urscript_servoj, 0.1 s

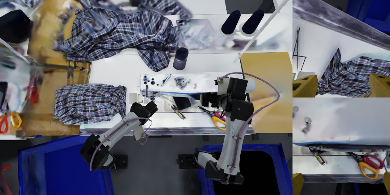R joints -12 76 97 -82 -7 -11, 276 -288 315, 48 2 -88, 1 -100 -1, 94. L joints -45 91 69 -80 -18 105, 199 124 129, 8 36 -93, -49 83 27, 59. Camera -3 15 1140, 32 2 -95, -1 -100 -2
servoj([-0.2067, 1.3350, 1.6880, -1.4362, -0.1168, -0.1895]) # right
rq_move(0) # right
servoj([-0.7838, 1.5931, 1.2073, -1.3891, -0.3170, 1.8254]) # left
rq_move(95) # left

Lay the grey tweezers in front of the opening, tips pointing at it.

servoj([-0.7751, 1.5746, 1.1953, -1.4335, -0.3054, 1.8192]) # left
rq_move(94) # left
